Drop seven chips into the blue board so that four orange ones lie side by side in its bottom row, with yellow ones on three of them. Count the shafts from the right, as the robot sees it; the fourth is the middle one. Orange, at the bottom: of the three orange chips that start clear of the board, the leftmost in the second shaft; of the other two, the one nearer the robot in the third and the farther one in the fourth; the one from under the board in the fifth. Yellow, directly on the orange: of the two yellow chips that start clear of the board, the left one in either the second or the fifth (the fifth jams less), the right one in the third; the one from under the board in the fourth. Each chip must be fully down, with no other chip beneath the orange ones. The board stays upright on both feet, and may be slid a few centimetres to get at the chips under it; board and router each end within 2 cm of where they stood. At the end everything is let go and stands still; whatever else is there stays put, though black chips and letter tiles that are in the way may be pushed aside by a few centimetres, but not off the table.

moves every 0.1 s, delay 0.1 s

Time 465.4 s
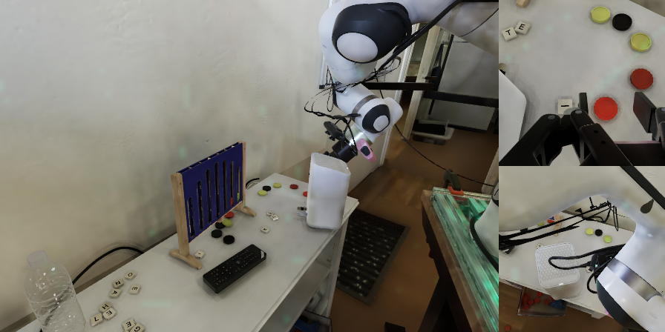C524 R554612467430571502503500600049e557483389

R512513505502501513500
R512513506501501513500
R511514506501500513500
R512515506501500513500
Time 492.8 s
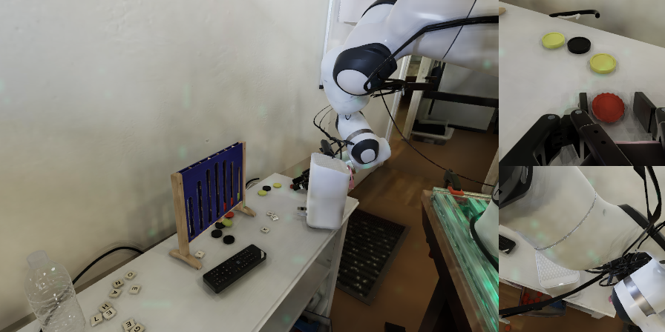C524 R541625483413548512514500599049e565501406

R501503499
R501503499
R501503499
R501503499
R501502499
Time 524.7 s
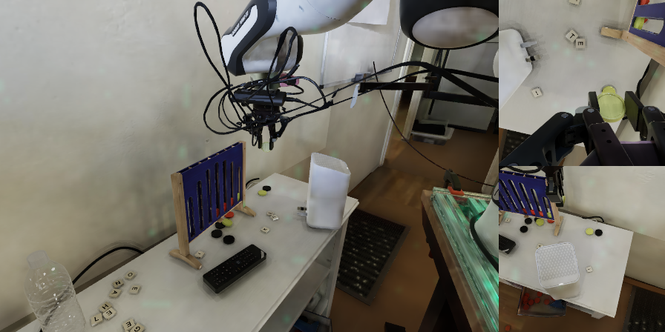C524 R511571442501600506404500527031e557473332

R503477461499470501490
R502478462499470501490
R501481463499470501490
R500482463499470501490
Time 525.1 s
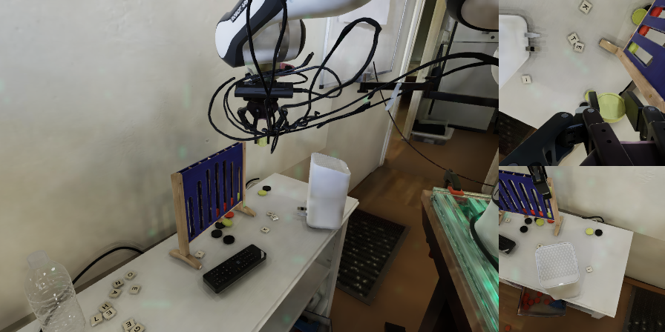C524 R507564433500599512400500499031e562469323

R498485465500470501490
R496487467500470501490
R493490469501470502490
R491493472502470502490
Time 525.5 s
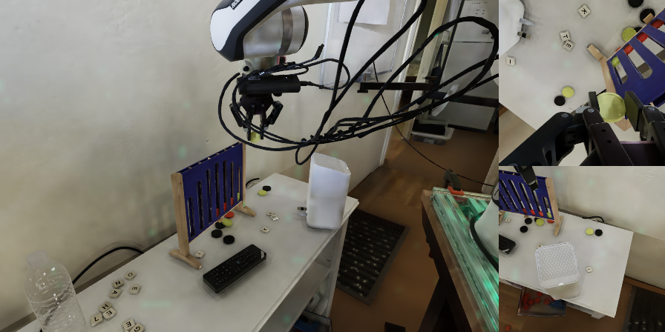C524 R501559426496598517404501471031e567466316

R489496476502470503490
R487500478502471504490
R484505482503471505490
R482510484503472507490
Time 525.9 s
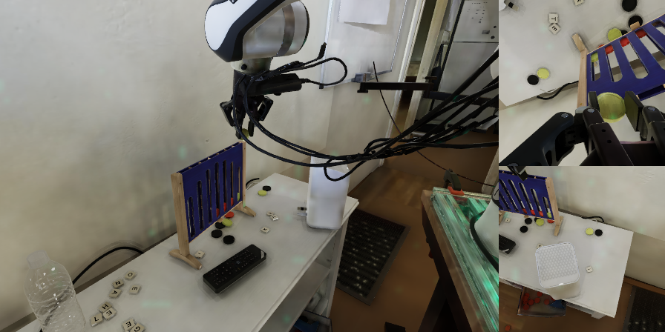C524 R493557421486596525418503443031e571465312

R491511487500479505490
R493511489500481506490
R494510491500482506490
R493510491499483507490
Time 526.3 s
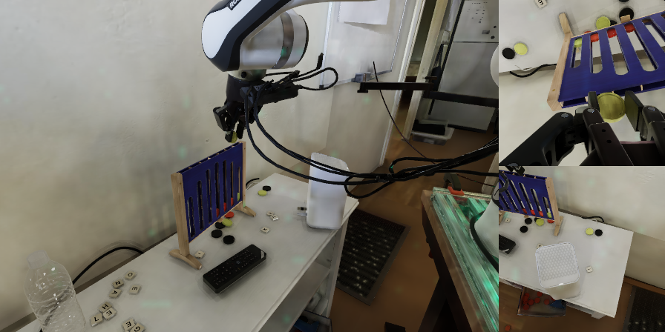C524 R487558420477593528429504430031e571465312

R497509491498487505490
R499509493498487506490
R499508494499486506490
R499508494499486507490
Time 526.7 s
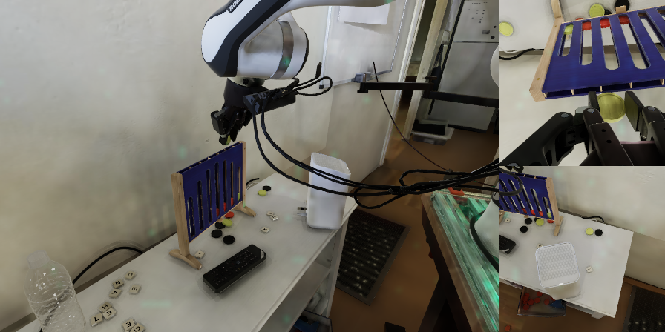C524 R483560420470591529437503423031e571464313

R500507494499486507490
R500507494499487507490
R500506494499487507490
R503505493498490505490
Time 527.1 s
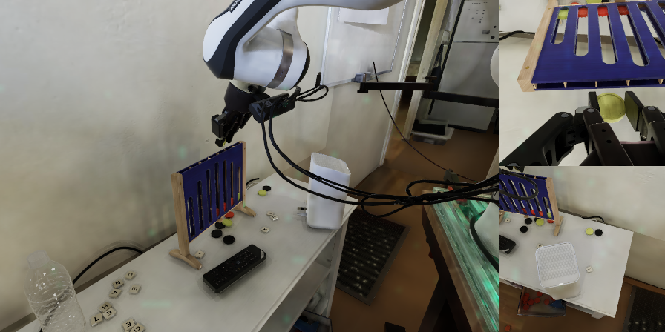C524 R481561420462588529444503417031e571463315

R506503493497493503490
R507502492496495502490
R507502492496496502490
R507502492496496501490
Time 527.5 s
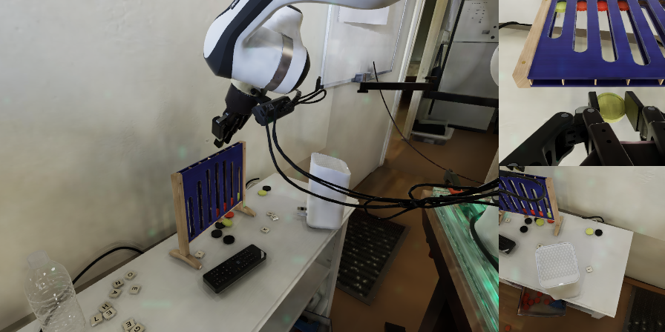C524 R480561421459587528446502416031e571461316

R508503492496497501490
R507501492496497501490
R503498493497497502490
R499495493497498502490
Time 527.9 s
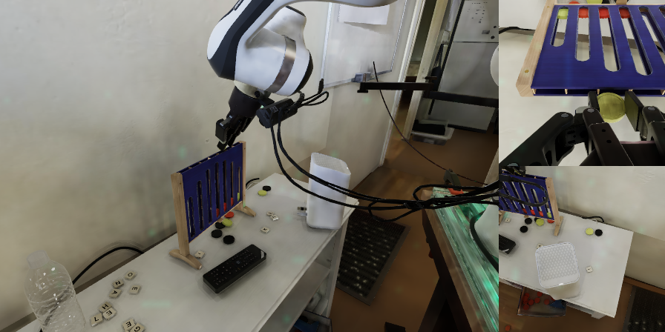C524 R483563420460588526448502415031e571459318

R497495494498499502490
R497496496
R499499499
hold
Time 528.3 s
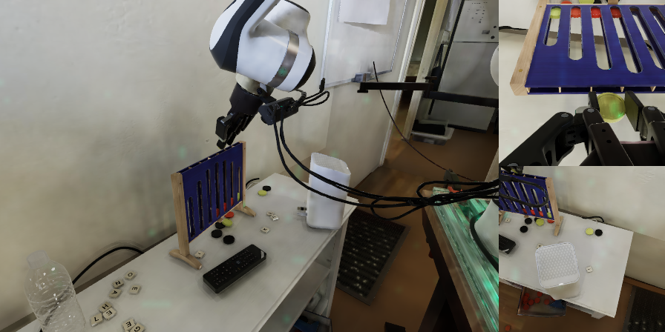C524 R482561418457587523449498414031e573456320

R501502501
R501502502
R500501502
R500501502
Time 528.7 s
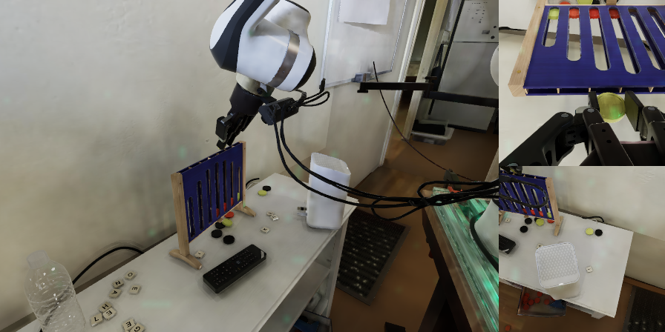C524 R482562418457587523449498414031e573456320

R500501502
R500501502
R500501502
R500501502
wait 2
R498499500
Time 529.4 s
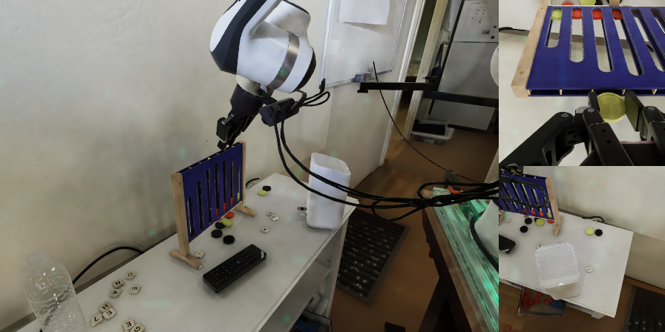C524 R483562419458588524449500414031e573456319

R498498500
R498498499
R498498499
hold
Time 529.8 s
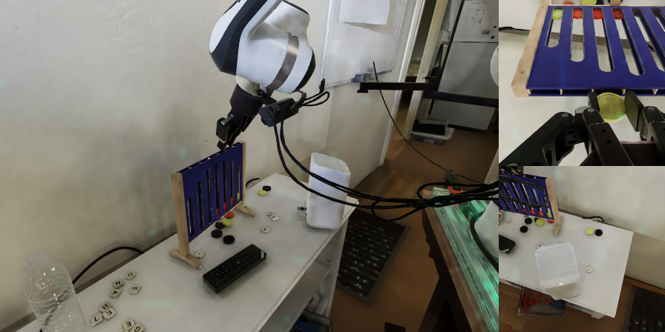C524 R482562419458587525449500414031e572457319

hold
R500498500
R499498500
hold
R499500500
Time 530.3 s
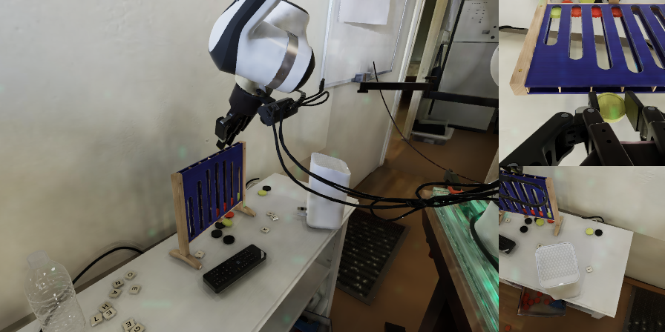C524 R482562419458587525449499414031e572457319

hold
R500502500
R500503500
R500504500
R500507500
R499509500
R499510500
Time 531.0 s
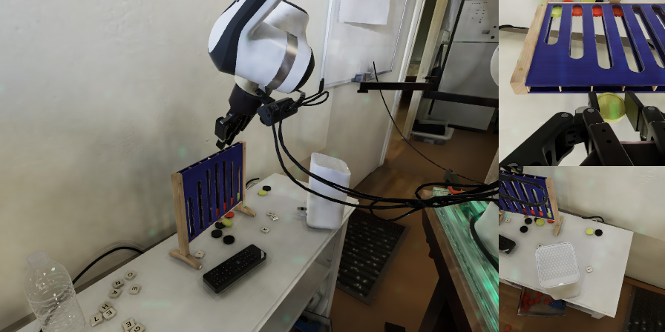C524 R482562419458587525449500414031e572457319

R498510500
R497508500
R497507501
R497506501
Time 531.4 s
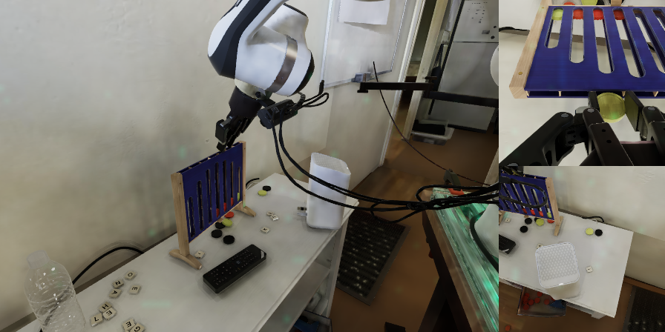C524 R482563419459587526449501414031e572458318

R497505501
R497505501
R497504502
R498502502
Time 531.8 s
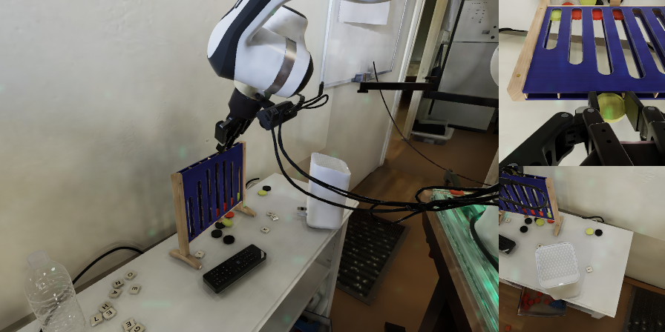C524 R482564419458587525448500415031e571459319

hold
hold
hold
hold
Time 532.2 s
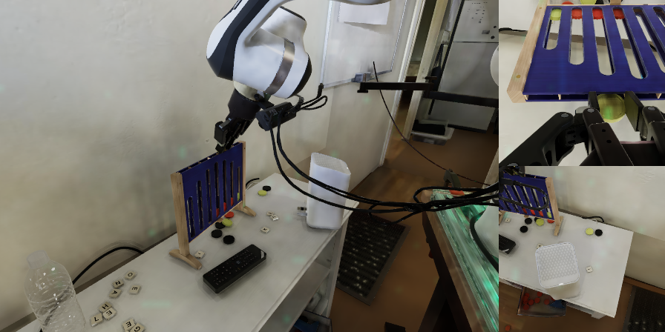C524 R481565419458587525448500414031e571459319

hold
R500500499499499500514
R500500499499499500512
R500500499499500500512
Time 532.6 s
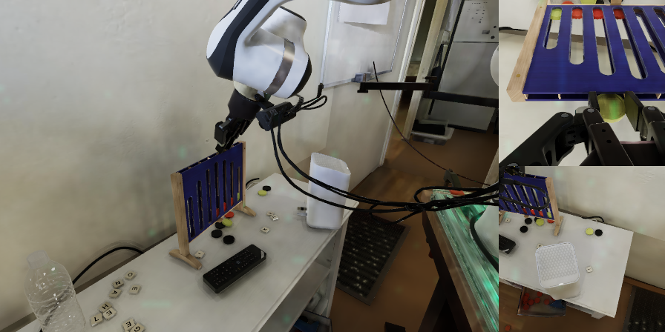C524 R481565419458587525449500414040e571459319

R500500499499500500506
hold
hold
hold
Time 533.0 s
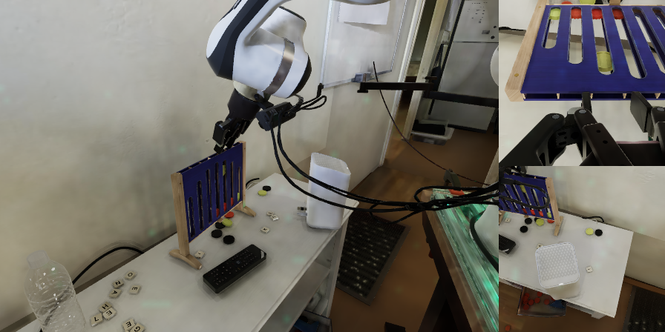C524 R481565419458588524449499414043e571459319

hold
hold
hold
hold
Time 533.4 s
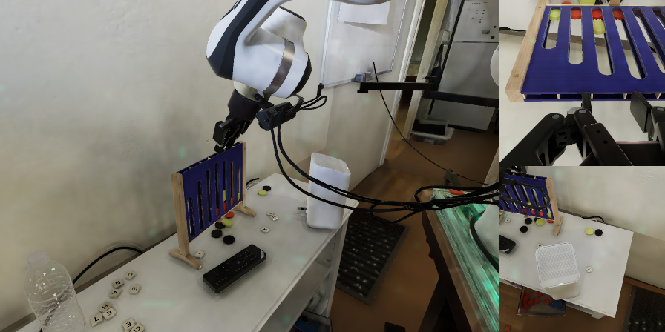C524 R481565419458588524449499414043e570459319

hold
hold
R503498498499494499500
R506497496498489497500
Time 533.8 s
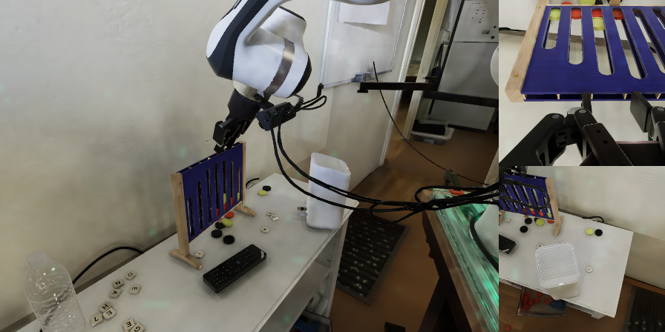C524 R481565419458588524450499413043e571458320

R512496493497482494500
R518494491496478492500
R523495489496475490500
R525496486495474490500
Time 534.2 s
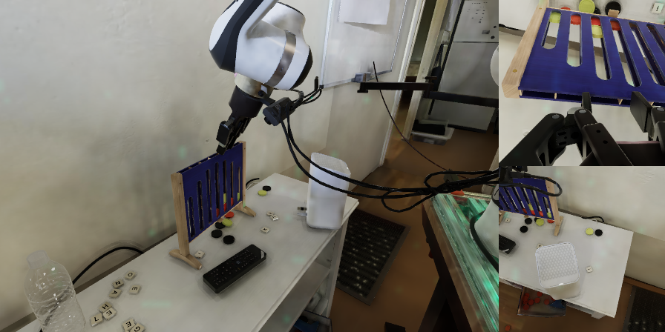C524 R485564417462592512470500404043e572455323

R526500485496474489500
R526504484497474489500
R524508485498474488500
R523511485499474487500
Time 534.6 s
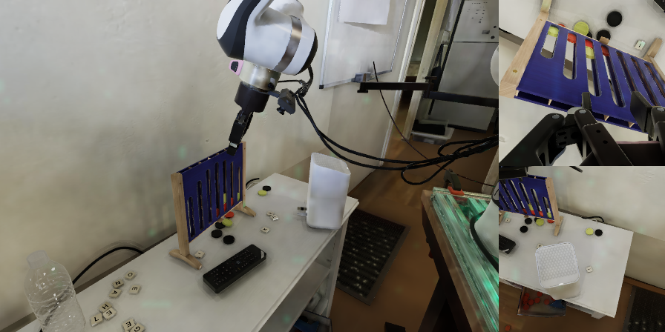C524 R491566413471596500496499400043e573452326

R522514487500474486500
R519515489501474486500
R515517491502474487500
R513519493503474486500
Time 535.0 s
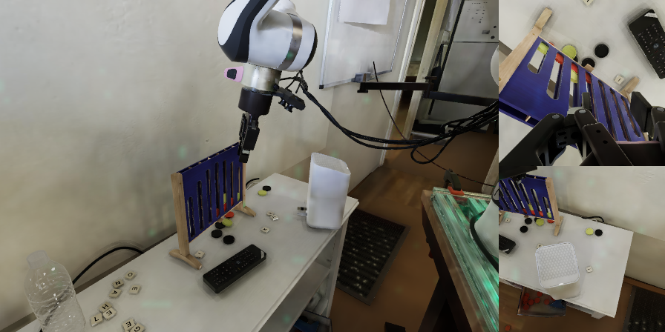C524 R496569409482598495519498402043e573451327

R512521495505475486500
R512522497506475485500
R511524499508475485500
R511525501509475485500
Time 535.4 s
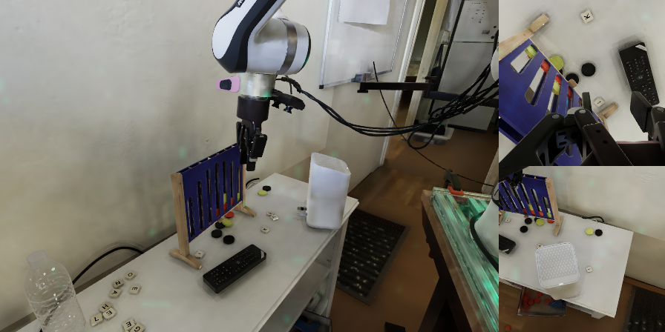C524 R500574406496600495546498411043e571454327

R511526502511475485500
R511527503512475485500
R511526504513475486500
R510526505514475487500
